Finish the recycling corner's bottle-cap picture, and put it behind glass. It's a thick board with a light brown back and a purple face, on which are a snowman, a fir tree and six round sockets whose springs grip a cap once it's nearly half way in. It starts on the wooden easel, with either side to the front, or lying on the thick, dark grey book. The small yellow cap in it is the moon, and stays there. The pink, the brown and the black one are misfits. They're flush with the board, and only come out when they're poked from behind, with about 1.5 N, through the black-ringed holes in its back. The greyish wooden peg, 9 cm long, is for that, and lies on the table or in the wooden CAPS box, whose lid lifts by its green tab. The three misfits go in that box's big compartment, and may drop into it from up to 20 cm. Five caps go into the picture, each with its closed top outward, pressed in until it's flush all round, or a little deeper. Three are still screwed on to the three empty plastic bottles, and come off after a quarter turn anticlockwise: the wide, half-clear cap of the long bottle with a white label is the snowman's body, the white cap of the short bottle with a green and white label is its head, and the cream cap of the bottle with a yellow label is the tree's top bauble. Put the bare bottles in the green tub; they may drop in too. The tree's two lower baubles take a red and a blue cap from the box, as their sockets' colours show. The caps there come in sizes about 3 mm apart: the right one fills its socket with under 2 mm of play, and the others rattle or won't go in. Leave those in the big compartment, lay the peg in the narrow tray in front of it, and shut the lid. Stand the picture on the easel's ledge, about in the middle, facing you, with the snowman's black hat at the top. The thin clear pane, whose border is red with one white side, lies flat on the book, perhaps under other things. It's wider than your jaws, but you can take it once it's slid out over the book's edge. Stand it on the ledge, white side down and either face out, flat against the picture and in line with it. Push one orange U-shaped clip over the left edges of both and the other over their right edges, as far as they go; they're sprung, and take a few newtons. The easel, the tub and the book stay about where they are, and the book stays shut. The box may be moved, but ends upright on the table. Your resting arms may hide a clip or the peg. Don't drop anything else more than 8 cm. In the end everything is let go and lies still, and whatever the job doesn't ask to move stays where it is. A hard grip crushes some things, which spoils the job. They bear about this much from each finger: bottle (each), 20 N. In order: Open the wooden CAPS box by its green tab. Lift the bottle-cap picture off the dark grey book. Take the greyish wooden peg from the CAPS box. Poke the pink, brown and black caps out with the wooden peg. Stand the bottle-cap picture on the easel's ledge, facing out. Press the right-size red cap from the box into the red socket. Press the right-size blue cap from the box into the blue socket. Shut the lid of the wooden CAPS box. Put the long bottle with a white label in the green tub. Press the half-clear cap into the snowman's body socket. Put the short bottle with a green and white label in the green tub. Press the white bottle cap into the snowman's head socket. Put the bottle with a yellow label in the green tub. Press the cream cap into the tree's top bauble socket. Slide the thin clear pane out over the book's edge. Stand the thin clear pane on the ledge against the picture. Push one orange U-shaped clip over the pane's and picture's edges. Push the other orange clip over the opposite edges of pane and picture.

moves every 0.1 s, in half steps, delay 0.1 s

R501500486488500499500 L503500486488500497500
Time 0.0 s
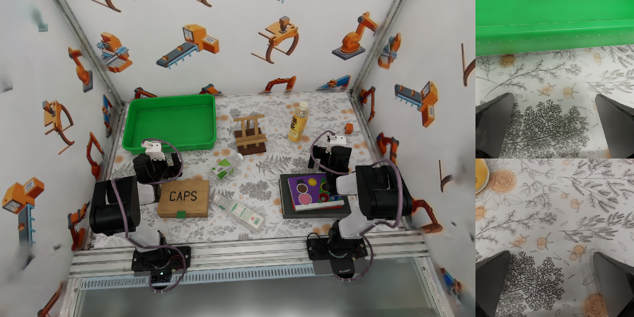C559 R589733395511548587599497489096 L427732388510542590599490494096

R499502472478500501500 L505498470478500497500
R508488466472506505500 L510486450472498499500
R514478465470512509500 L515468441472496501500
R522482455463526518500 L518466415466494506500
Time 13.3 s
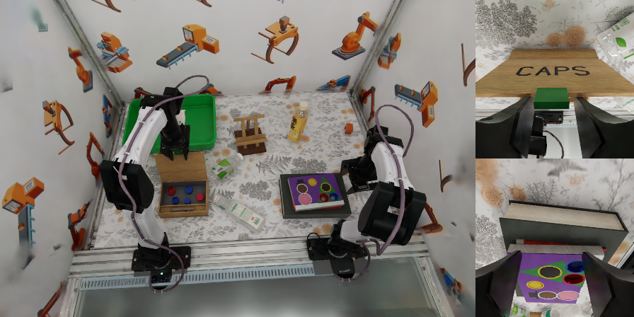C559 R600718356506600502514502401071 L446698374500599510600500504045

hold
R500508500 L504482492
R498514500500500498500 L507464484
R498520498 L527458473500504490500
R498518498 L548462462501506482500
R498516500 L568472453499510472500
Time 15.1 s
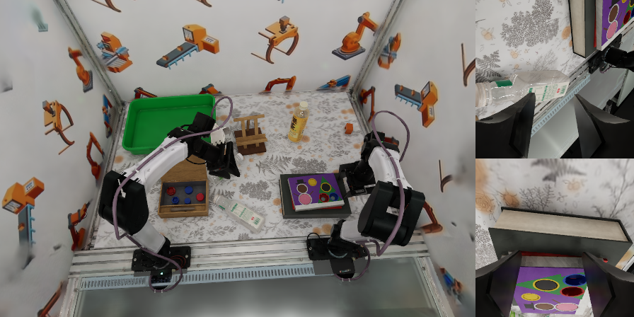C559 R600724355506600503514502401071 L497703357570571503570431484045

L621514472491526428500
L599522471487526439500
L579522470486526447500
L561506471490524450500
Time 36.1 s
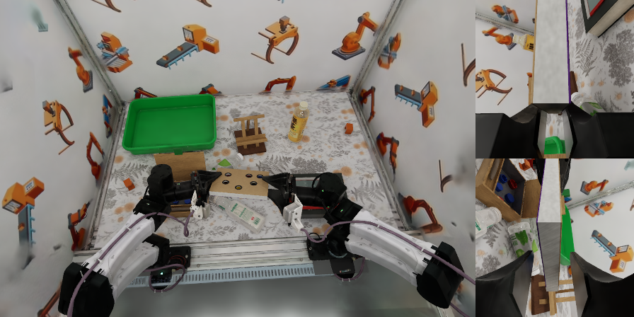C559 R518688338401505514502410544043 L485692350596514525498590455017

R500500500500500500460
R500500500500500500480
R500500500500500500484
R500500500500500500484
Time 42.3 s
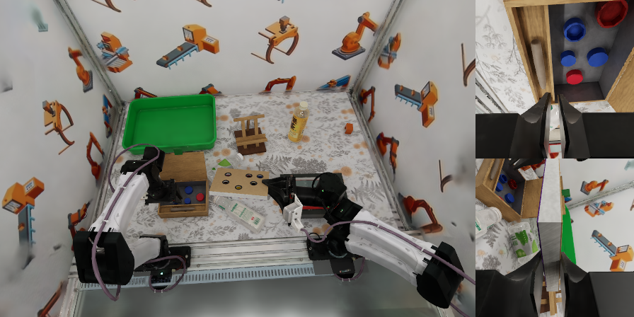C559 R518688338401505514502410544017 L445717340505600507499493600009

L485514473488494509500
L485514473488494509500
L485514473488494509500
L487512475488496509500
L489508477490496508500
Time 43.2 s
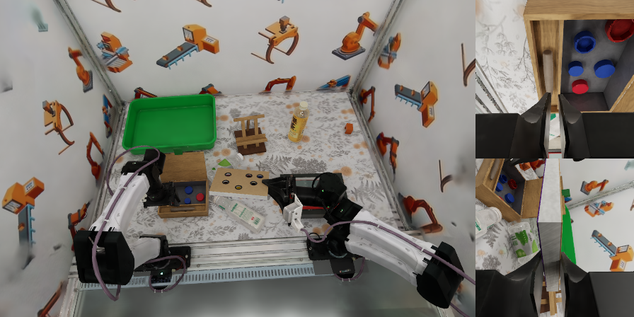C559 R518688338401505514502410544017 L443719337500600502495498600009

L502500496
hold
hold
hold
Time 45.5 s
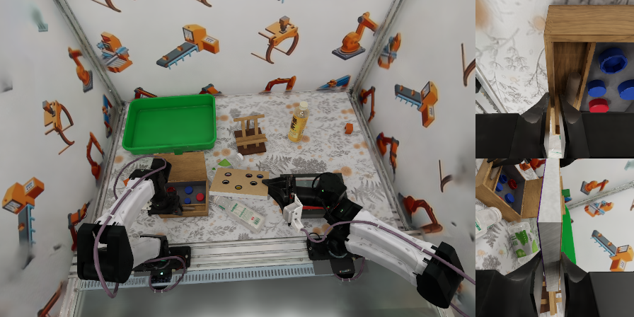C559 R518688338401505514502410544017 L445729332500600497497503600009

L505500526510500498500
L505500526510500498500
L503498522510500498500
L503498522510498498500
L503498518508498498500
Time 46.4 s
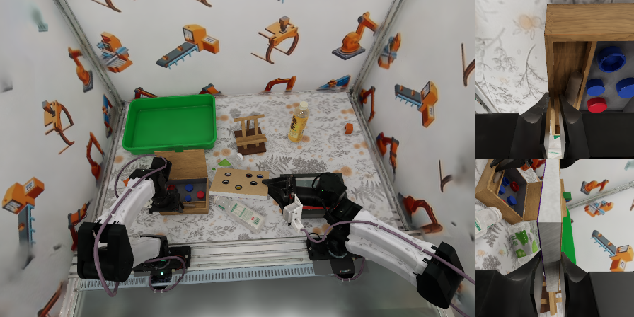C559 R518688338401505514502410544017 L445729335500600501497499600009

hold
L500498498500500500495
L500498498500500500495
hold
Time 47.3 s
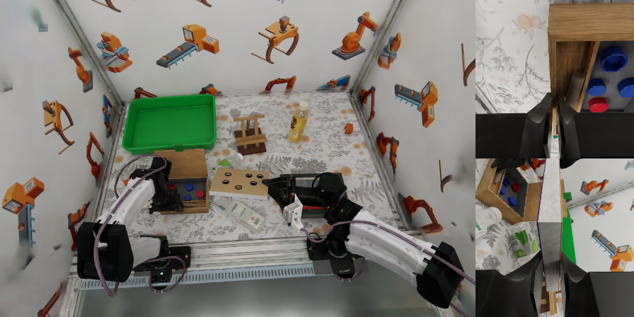C559 R518688338401505514502410544017 L445729335500600501496499600005

hold
L500500498500500500514
L500500498498500500506
hold
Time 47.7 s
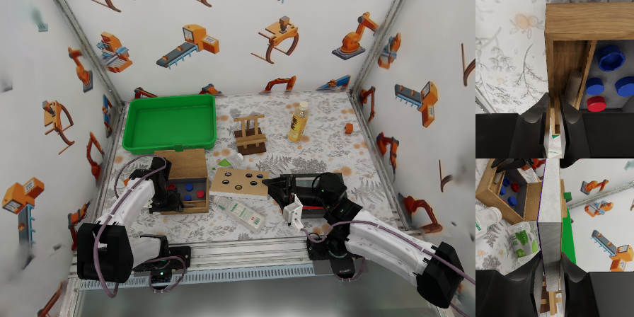C559 R518688338401505514502410544017 L445729336500600502496498600012

L500502494
L500502494
L500502494
L500502494
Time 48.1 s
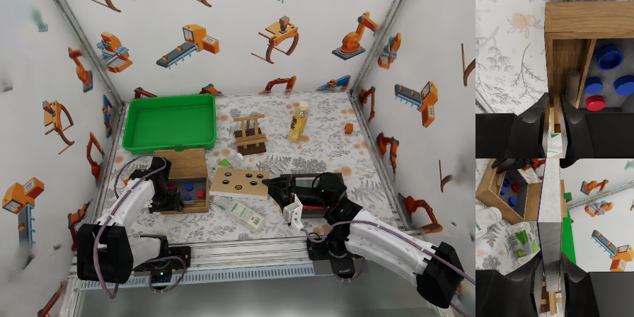C559 R518688338401505514502410544017 L445729336500600503496497600011

L500490490
L499478488494502500500
L499468488
L498460492
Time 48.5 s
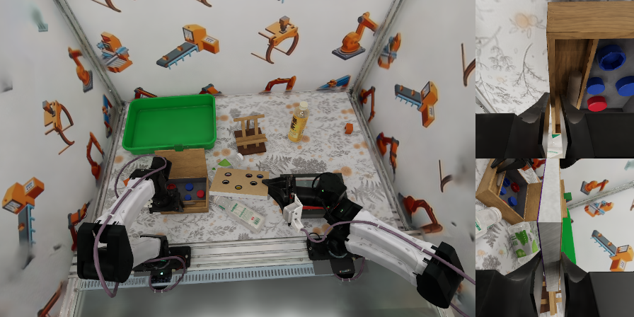C559 R518688338401505514502410544017 L445729336500600502496498600011

L498462492498500500500
L498466490
L499472488
L500476490
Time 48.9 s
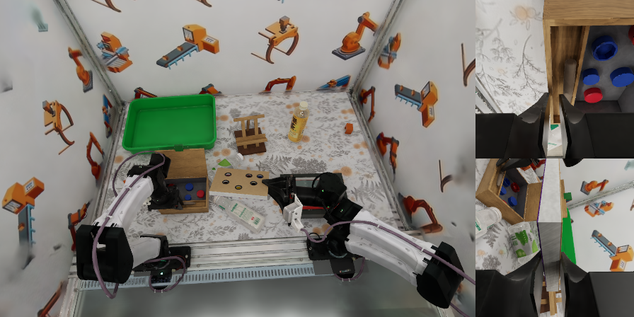C559 R518688338401505514502410544017 L445725336500600502496498600011

L500482490
L500484490
L498486492
L498486492
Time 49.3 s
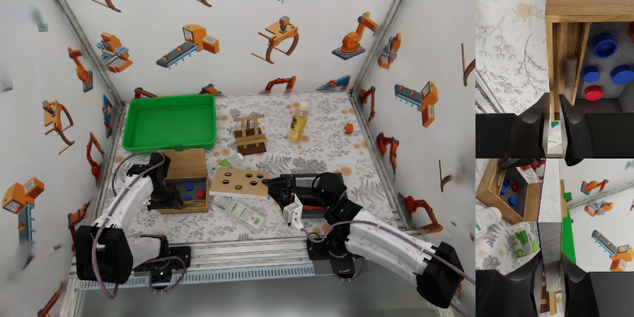C559 R518688338401505514502410544017 L445724336500600501496499600011

L498486492
L498488494
L498494496
L500498496
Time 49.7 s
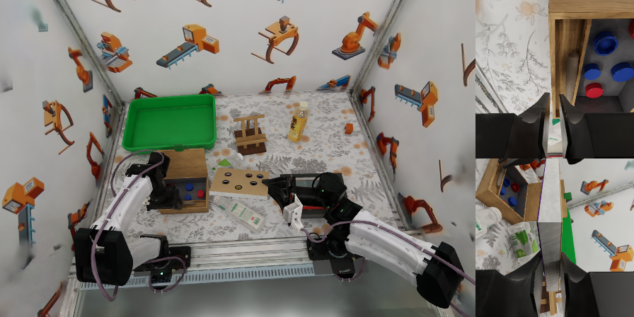C559 R518688338401505514502410544017 L445722336500600501496499600011

hold
hold
hold
hold
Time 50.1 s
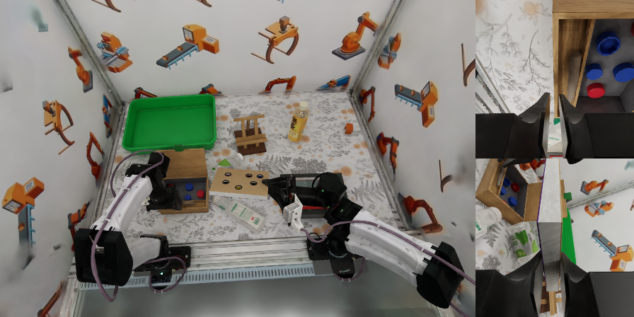C559 R518688338401505514502410544017 L445722335500600500496500600011

L497502512
L497504522504500500500
L497506528
L497512532
L494514538
L494516542506502498500
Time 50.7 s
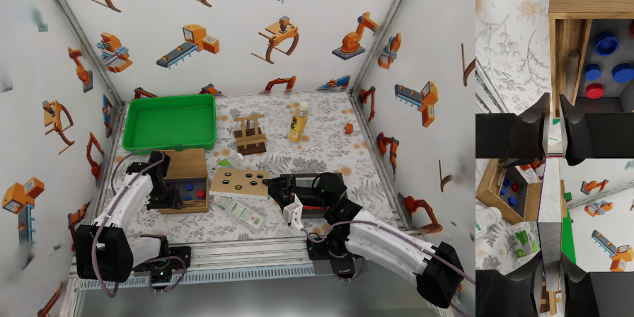C559 R518688338401505514502410544017 L445723336500600499496501600011

L494518540508502498500
L496520534508504498500
L499522528508504500500
L497524522506504500500
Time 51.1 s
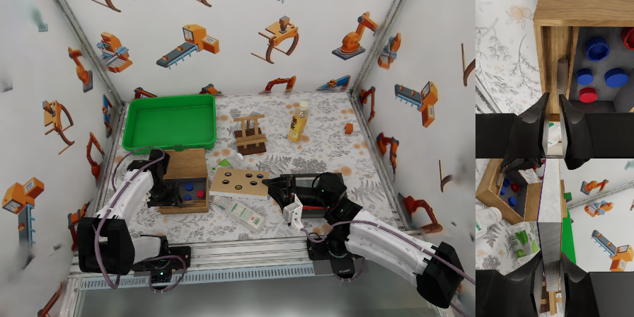C559 R518688338401505514502410544017 L445724339500600500495500600011

L497528516
L498532508
L498530504
L498528502
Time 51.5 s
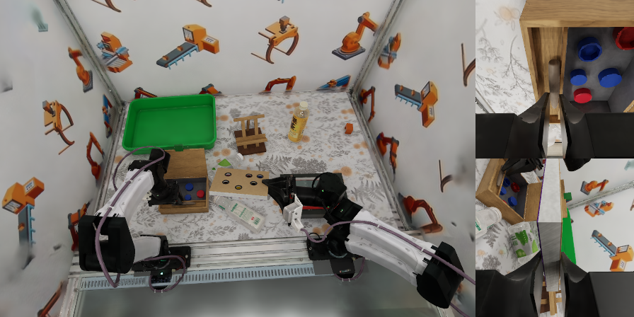C559 R518688338401505514502410544017 L445725341500600502495498600011

L498524504
L498522504
L498522502
L498522502
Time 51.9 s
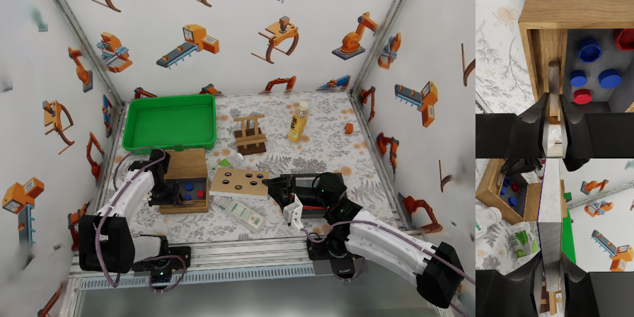C559 R518688338401505514502410544017 L445726341500600502495498600011

L498518502
L498510504
L498506504
L498506502
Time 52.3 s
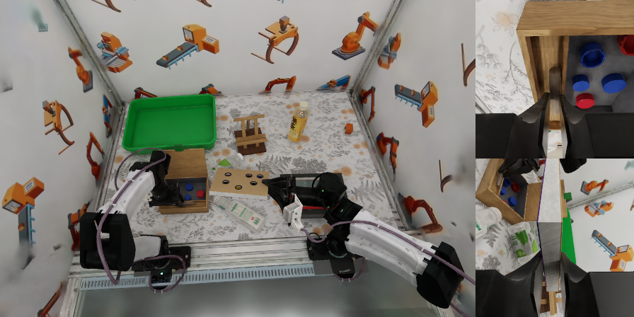C559 R518688338401505514502410544017 L445727341501600501497499600011

L498506500
L498506500
L498506500
L498506500
L498506500
L498506500
L498506500
L498506500
L498506500500498502495
L498506500500498502495
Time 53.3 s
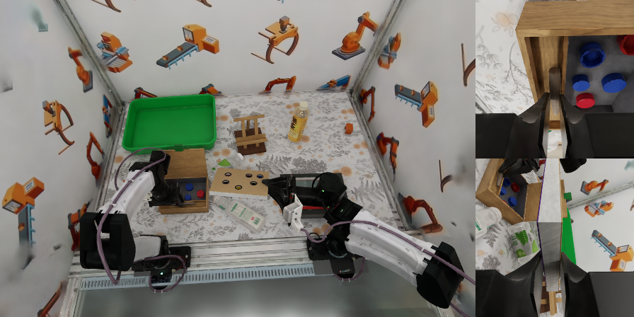C559 R518688338401505514502410544017 L445728341501600502497498600009

L498506498498498502495
L498506496498498502495
L498506496498498502495
L498506496498498502507
L498506496
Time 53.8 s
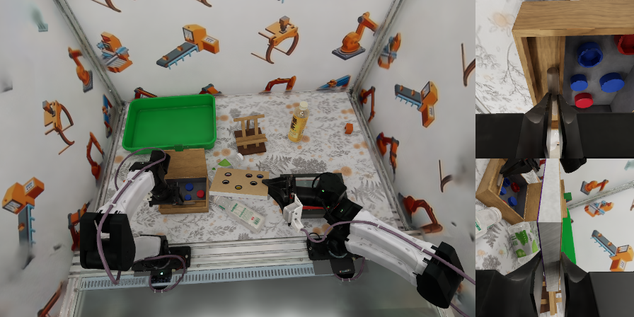C559 R518688338401505514502410544017 L445728341501600502497498600006

L498506496
L498506496
L498506496
L498506496
L498506496
L498506496
L498506496
L498506496
L498506496
L498506496
L498506496
L497486488494498502500
L497466480490500502500
L491456480494508502500
L485448477498518500500
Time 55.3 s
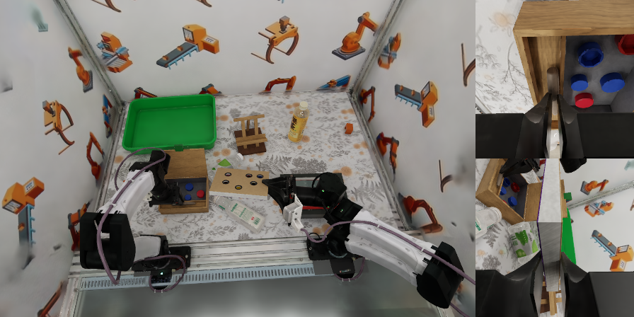C559 R518688338401505514502410544017 L444727341501600502498498600006

L477454469498524500500
L476462461498528500500
L476470455498530500500
L476476455498532500500
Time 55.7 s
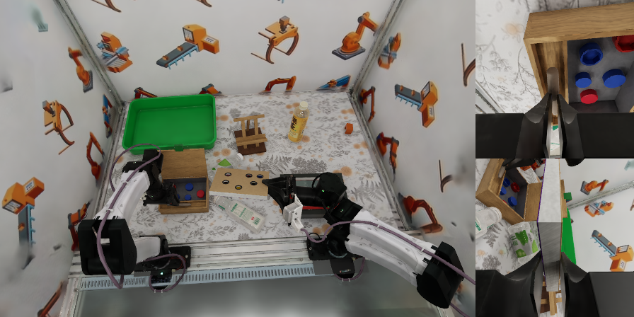C559 R518688338401505514502410544017 L441724339501600502506497600006

L474482451496532500500
L475490445492532502500
L475494441490532502500
L475492443492532502500
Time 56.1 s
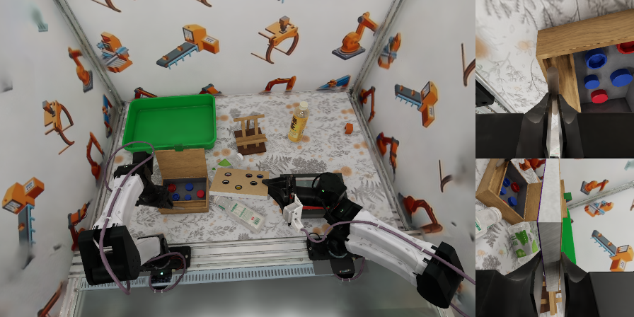C559 R518688338401505514502410544017 L436723336500600504519496598006

L473494445494532502500
L474496447494532502500
L476502447494532502500
L478508451494532502500
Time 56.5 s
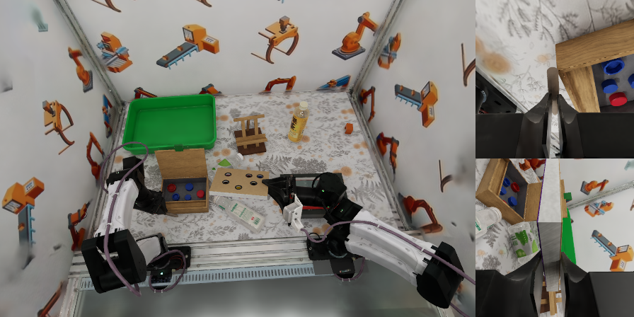C559 R518688338401505514502410544017 L430724331500600504530496595006

L478520461498528502500
L481528475502522502500
L484524491506516502500
L490518500506514502500
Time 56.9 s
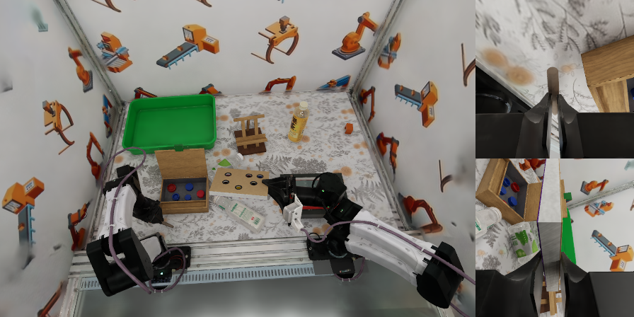C559 R518688338401505514502410544017 L427729324501600501540499592006

L494514500504510502500
L498514496502506502500
L500512496
L498508500
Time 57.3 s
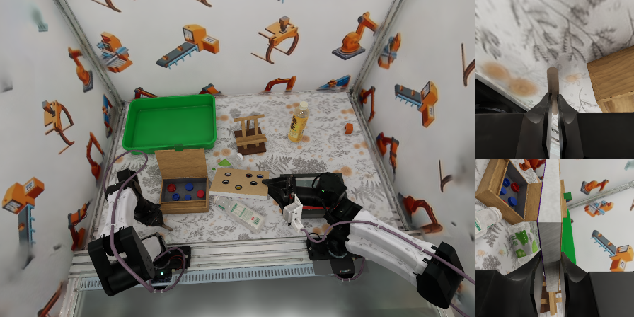C559 R518688338401505514502410544017 L427733324500600502544499590006

L498508502
L498508502
L498508500500502500500
L500508498
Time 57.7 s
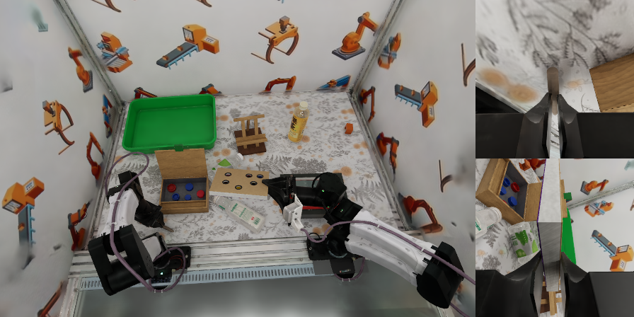C559 R518688338401505514502410544017 L427735323500600502545498589006

hold
L500502496
L500502496
L500502496
L500502496
L500502496
L500502496
L500502496
